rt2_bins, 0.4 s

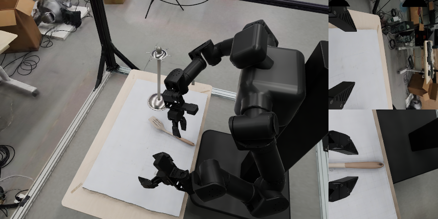R 273 48 69, -28 14 -95, 25 97 7, 52. L 371 352 215, 78 -19 -60, -24 -97 -1, 108. Camera 175 727 1202, 17 -57 -80, -96 -28 0

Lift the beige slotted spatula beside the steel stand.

0 121 132 106 129 128 128 133 128 128 128 128 128 128 0
